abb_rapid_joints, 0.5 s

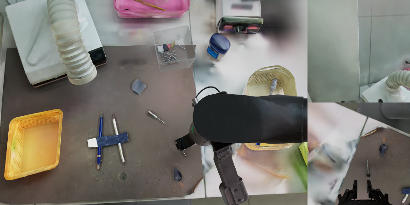R joints 105 45 -126 -125 -23 -29 59, 275 -152 75, 3 0 -100, -37 93 -1, 20. L joints 4 13 -32 -125 -2 50 -46, 464 340 239, 93 -24 -29, -25 -97 0, 71. Camera 156 -12 856, 26 -7 -96, -5 -100 6
T_ROB_R: MoveAbsJ [105.3,45.1,-125.6,-125.3,-23.1,-28.7,59.0], vmax, fine, tool0;
T_ROB_R: g_MoveTo 19.9;
T_ROB_L: MoveAbsJ [4.3,13.3,-32.0,-124.6,-1.8,49.9,-46.0], vmax, fine, tool0;
T_ROB_L: g_MoveTo 70.6;

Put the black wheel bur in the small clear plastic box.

T_ROB_R: MoveAbsJ [102.2,41.8,-125.8,-123.2,-25.3,-29.3,57.2], vmax, fine, tool0;
T_ROB_R: g_MoveTo 20.1;
